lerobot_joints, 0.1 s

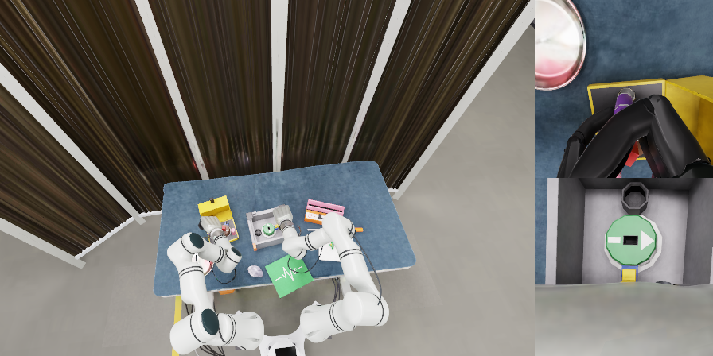R joints 86 -96 13 -87 16 66 -63, 449 -49 53, -14 28 -95, 98 19 -8, 20, tips -17 98 106, -35 117 133, -30 86 77, -42 85 60, -61 80 54. L joints -75 -93 -4 -89 -20 82 69, 445 282 59, -3 12 -99, 99 14 -1, 18, tips 9 94 109, 33 113 139, 31 83 84, 45 84 68, 61 80 58. Camera -95 34 1296, 55 -3 -83, -10 -99 -3
{"right_j1.pos": 86.5, "right_j2.pos": -96.1, "right_j3.pos": 12.5, "right_j4.pos": -86.6, "right_j5.pos": 16.2, "right_j6.pos": 65.9, "right_j7.pos": -63.2, "right_grip.pos": 19, "right_thumb_x.pos": -16.6, "right_thumb_y.pos": 98.0, "right_thumb_z.pos": 106.3, "right_index_x.pos": -34.8, "right_index_y.pos": 116.7, "right_index_z.pos": 133.3, "right_middle_x.pos": -30.1, "right_middle_y.pos": 86.3, "right_middle_z.pos": 77.4, "right_ring_x.pos": -42.0, "right_ring_y.pos": 85.5, "right_ring_z.pos": 59.8, "right_little_x.pos": -61.0, "right_little_y.pos": 80.4, "right_little_z.pos": 53.8, "left_j1.pos": -75.2, "left_j2.pos": -92.8, "left_j3.pos": -4.5, "left_j4.pos": -89.3, "left_j5.pos": -20.3, "left_j6.pos": 82.4, "left_j7.pos": 68.6, "left_grip.pos": 18, "left_thumb_x.pos": 8.7, "left_thumb_y.pos": 94.4, "left_thumb_z.pos": 108.8, "left_index_x.pos": 32.7, "left_index_y.pos": 113.1, "left_index_z.pos": 139.2, "left_middle_x.pos": 30.7, "left_middle_y.pos": 82.9, "left_middle_z.pos": 83.5, "left_ring_x.pos": 44.6, "left_ring_y.pos": 83.9, "left_ring_z.pos": 67.6, "left_little_x.pos": 60.8, "left_little_y.pos": 80.5, "left_little_z.pos": 57.6}

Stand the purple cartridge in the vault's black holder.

{"right_j1.pos": 85.7, "right_j2.pos": -88.7, "right_j3.pos": 15.8, "right_j4.pos": -92.7, "right_j5.pos": 18.8, "right_j6.pos": 64.1, "right_j7.pos": -62.6, "right_grip.pos": 26, "right_thumb_x.pos": -16.5, "right_thumb_y.pos": 98.1, "right_thumb_z.pos": 106.1, "right_index_x.pos": -34.8, "right_index_y.pos": 116.2, "right_index_z.pos": 133.2, "right_middle_x.pos": -30.1, "right_middle_y.pos": 86.3, "right_middle_z.pos": 77.4, "right_ring_x.pos": -42.0, "right_ring_y.pos": 85.5, "right_ring_z.pos": 59.8, "right_little_x.pos": -61.0, "right_little_y.pos": 80.4, "right_little_z.pos": 53.8, "left_j1.pos": -78.3, "left_j2.pos": -85.9, "left_j3.pos": -7.6, "left_j4.pos": -97.0, "left_j5.pos": -24.4, "left_j6.pos": 85.0, "left_j7.pos": 70.7, "left_grip.pos": 6, "left_thumb_x.pos": 8.8, "left_thumb_y.pos": 94.3, "left_thumb_z.pos": 109.1, "left_index_x.pos": 32.7, "left_index_y.pos": 113.2, "left_index_z.pos": 139.3, "left_middle_x.pos": 30.7, "left_middle_y.pos": 82.9, "left_middle_z.pos": 83.5, "left_ring_x.pos": 44.6, "left_ring_y.pos": 83.9, "left_ring_z.pos": 67.6, "left_little_x.pos": 60.8, "left_little_y.pos": 80.5, "left_little_z.pos": 57.5}
